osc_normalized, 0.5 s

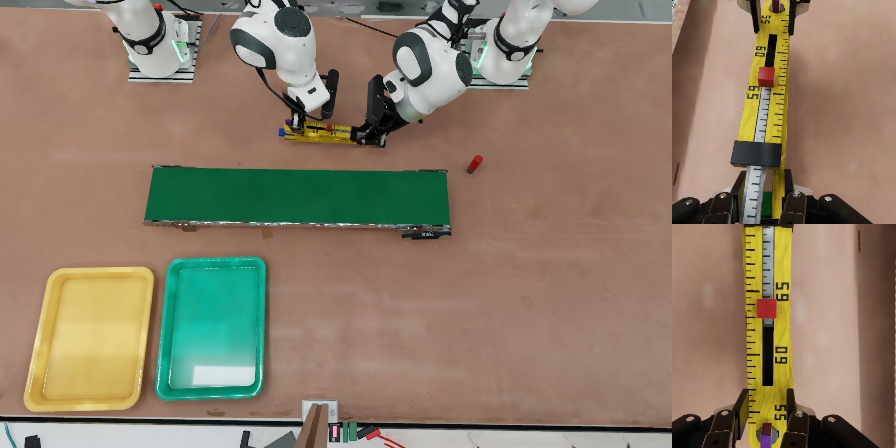R 263 -72 82, 2 -1 -100, 99 -11 2, 34. L 276 94 52, -3 -57 -82, -100 4 1, 34. Camera 865 19 1036, -32 1 -95, -1 100 1

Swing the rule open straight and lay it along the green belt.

[-0.263, -0.126, 0.315, 0.000, -0.004, -0.351, 1.00, 0.014, 0.018, 0.308, 0.000, 0.002, 0.005, 0.99]
